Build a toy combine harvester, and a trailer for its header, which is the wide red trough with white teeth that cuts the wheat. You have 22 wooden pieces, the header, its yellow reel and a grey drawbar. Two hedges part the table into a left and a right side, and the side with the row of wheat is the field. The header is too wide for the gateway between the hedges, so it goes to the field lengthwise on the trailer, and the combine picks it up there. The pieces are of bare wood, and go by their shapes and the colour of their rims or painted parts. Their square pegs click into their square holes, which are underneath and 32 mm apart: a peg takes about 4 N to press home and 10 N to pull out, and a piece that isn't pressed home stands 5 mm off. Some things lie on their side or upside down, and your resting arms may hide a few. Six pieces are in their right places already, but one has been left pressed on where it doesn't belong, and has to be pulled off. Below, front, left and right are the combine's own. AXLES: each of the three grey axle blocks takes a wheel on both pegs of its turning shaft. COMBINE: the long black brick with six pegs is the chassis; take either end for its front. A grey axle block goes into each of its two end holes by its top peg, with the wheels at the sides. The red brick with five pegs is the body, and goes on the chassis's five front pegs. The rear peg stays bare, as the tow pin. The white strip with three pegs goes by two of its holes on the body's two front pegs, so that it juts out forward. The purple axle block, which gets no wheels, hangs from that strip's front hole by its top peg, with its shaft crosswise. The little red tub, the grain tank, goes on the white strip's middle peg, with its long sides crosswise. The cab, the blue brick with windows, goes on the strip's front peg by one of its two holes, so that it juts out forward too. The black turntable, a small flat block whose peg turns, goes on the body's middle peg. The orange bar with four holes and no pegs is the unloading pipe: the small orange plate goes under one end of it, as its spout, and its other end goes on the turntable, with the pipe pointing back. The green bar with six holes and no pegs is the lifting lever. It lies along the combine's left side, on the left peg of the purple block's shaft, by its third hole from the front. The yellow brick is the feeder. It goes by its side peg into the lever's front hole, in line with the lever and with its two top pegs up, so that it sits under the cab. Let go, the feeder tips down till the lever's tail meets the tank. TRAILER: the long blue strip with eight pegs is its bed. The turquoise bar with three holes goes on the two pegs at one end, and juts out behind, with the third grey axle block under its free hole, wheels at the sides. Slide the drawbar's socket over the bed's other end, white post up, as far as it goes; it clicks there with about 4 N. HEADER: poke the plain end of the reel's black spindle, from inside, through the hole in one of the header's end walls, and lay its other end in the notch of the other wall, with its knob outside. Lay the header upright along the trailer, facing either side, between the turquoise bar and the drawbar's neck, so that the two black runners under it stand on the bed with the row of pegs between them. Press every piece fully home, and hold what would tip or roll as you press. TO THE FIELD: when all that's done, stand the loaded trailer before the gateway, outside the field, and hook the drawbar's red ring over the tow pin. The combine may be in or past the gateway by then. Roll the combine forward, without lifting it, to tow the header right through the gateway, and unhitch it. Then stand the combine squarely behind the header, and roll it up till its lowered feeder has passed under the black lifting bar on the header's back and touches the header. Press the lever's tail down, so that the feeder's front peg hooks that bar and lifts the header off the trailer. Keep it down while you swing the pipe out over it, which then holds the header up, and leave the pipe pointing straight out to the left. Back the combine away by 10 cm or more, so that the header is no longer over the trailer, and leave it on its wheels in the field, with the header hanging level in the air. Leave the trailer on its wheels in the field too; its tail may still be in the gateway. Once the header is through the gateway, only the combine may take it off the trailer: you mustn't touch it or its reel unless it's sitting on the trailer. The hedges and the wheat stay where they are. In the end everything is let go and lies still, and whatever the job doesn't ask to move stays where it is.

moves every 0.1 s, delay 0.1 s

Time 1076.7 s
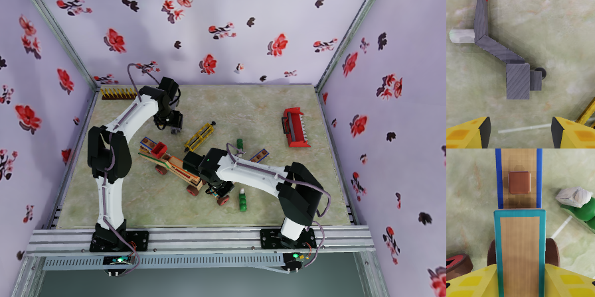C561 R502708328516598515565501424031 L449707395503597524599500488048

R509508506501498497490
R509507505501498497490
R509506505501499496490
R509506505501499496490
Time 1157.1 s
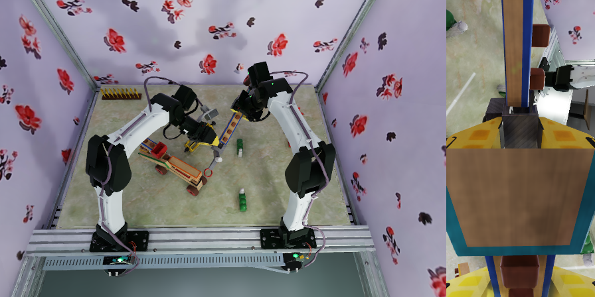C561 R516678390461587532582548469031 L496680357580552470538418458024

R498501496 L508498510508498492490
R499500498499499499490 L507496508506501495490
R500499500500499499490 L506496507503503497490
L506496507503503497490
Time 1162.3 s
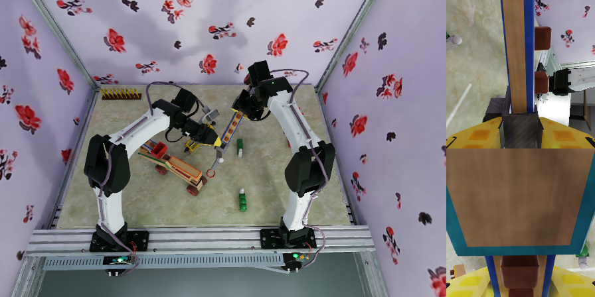C561 R517678390463587532583546470031 L498682358584546471529417453024

R498500497 L495501492500499503490
R498500497 L495501492500499503490
R498500497 L496501492500499504490
R498500498 L496501492500499504490
R498499498 L496501493500499504490
R498499498 L495501494500498504490
R498499498 L495501494500498504490
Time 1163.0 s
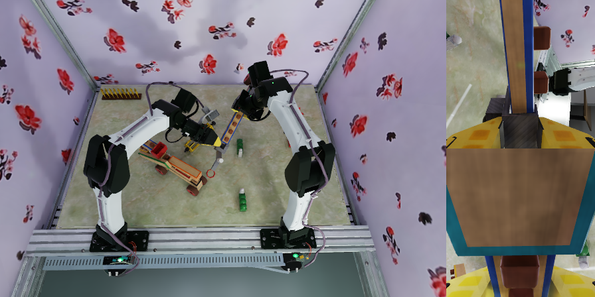C561 R517678390463587532583547470031 L498682357584546472529417453024

R498499498 L495501494500498504490
L496501495499498504490
L496501495499498504490
L496501495499498504490
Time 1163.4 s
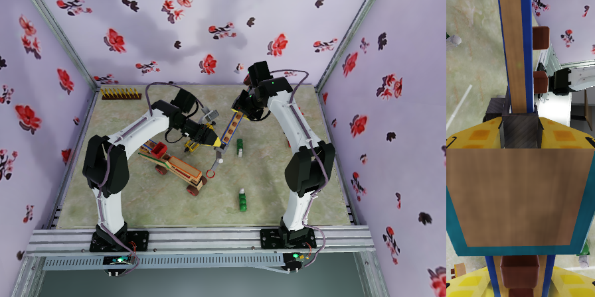C561 R516678390462587531583547470031 L498682357584546472529417452024

L496501495499498504490
L496501495499498504490
L496501495499498504490
R499498500 L496501496499499504490
R500498500 L497501496499499503490
R501498501 L498502497498499502490
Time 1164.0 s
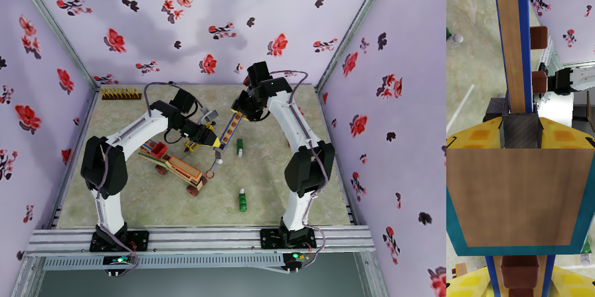C561 R516678390462587531583547469031 L497682357584547473530418451024

R501498501 L498502497498499502490
R501498501 L499502497498500502490
R502498501 L499502497
R502498501 L499502498
R502498501 L499502498498500502490
R502498501 L499502497498500502490
R502498501 L499502498
R501498501 L499502498498500502490
R502498501 L499502497
R502498501 L499501497497500503490
R501498501 L498500496496500504490
R502498501 L497499495495500505490
R502498501 L496499495494500506490
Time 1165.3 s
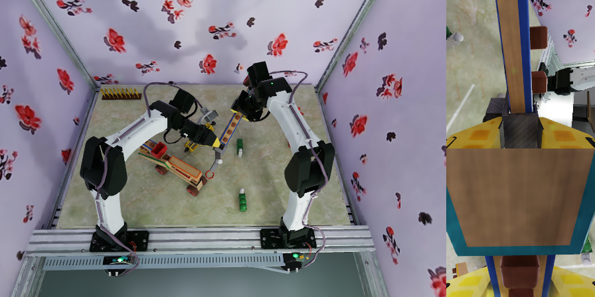C561 R516678389462587530582547468031 L497682356584548473531418452024

R502498502 L497499495494500506490
R503498502 L498500496495500504490
R504498503 L499501496496500503490
R505498503502500498490 L499501497496500503490
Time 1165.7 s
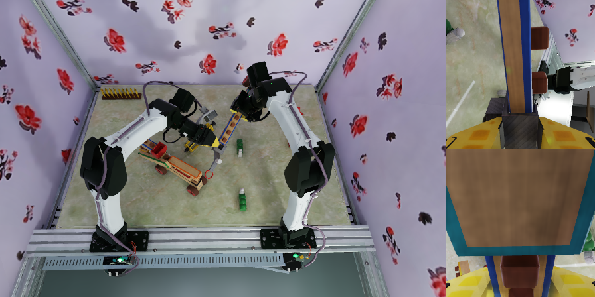C561 R515678389460587530582548468031 L496681356583550473534418453024

R505499503502500498490 L499502497496500503490
R505498503502500498490 L499502497496500503490
R505498503502500498490 L499502497496500503490
R505498503502500498490 L499502497496500503490
R505498503502500498490 L499502497496500503490
R505499503502500498490 L500502497496500502490
R505499503503500497490 L500502497497501502490
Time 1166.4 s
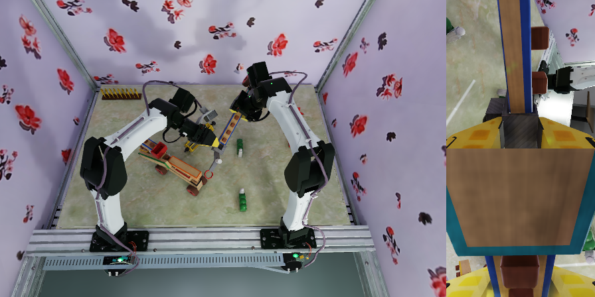C561 R515678389460587529581549468031 L496681356582550473535418454024

R506499503503500497490 L500503498497501501490
R506499503503500497490 L501503498497501501490
R506499504503501497490 L501504498
R507499504503501497490 L501504499
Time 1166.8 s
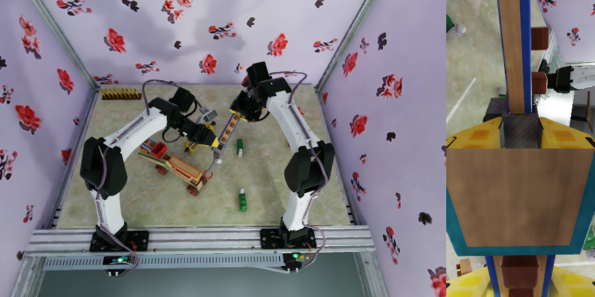C561 R514678389459587529581549468031 L496680356581551473536419454024

R507499504503501497490 L501504499
R507499504503501497490 L501504499
R507498504503501497490 L502504499
R507498504503501497490 L502504499
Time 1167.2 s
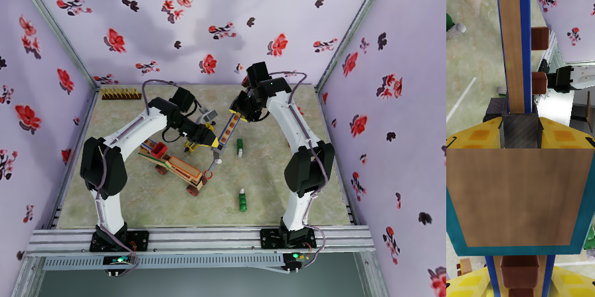C561 R514678389459587529581549468031 L496680355581552473536419455024

R507498505503501497490 L502504499
R507499505503501497490 L503506499497501499490
R507499504503501497490 L504508498495502499490
R507499504503501497490 L504508498495502499490
R507498505503501497490 L503508498496502499490
R507497505504501497490 L502505499498501499490
R506497505504501497490 L501502500
R506497505504500497490 L501502500
R506497505504501497490 L501502500
R506496505504500497490 L501502500
R506496505504500497490 L501502500
R506497505504501497490 L501502500
R506497505504501497490 L501502500
R506497505504501497490 L501502500
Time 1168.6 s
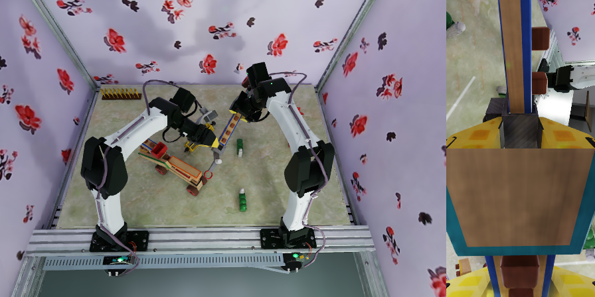C561 R514678388459587528581549468031 L496681355581552472537418455024

R506497505504501497490 L501502500
R506496505504500497490 L501502500
R506496505504500497490 L501502499
R506496505504500498490
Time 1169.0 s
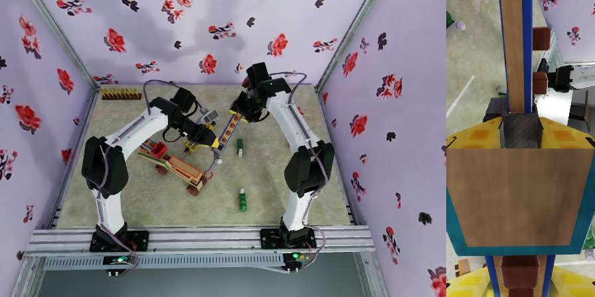C561 R515679388460587528581548468031 L496681355581551471537418456024

R505496505504500498490
R505496505504500498490
R506496505504500498490 L500501498
R505496505504500498490 L499501497499500500490
R505496505504500498490 L497501496498500501490
R505496505504500498490 L496500495
R506496505504500498490 L496500495
R506496505504500498490 L497500495
R505496505504500498490 L497500495
R505496505504500498490 L497500495
R505496505504500498490 L496500495
R505496505504500498490 L496500495
R505496505504500498490 L497500495
R505496505503500498490 L497500495
R504496504503500498490 L497500495
R503496504 L496500495
R503496504 L497500495
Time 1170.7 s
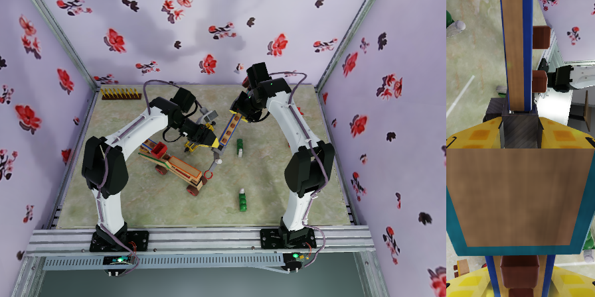C561 R515679388460587529582548468031 L496681355581551471537418456024

R503496504 L497500495
R503496504 L497500495
R503496504 L497500495
R503496504 L497500495
R502496503 L497500495
R500496502 L497500496
R498496502 L497500496
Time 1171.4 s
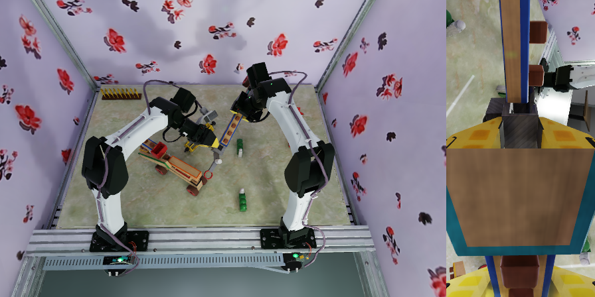C561 R516679389462588530583546470031 L496681355581552471537418456024

R498495502 L497500496
R498495502 L498500496
R498495501 L498500496
R498496501 L498500496
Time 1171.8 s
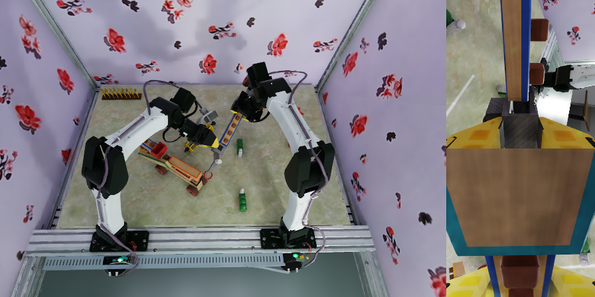C561 R516679389462588530583546470031 L496681355581552471537418456024

R499497501 L497500497
R499497501 L498500497
R498497501 L498499497
R498497501 L498499496
R498497501 L498499497
R498497501 L498499497
R498497501 L498499497
R498497501 L498499497
R498497501 L498499497
R498497501 L498499497
R499498500 L498499497
R499499500 L499498498
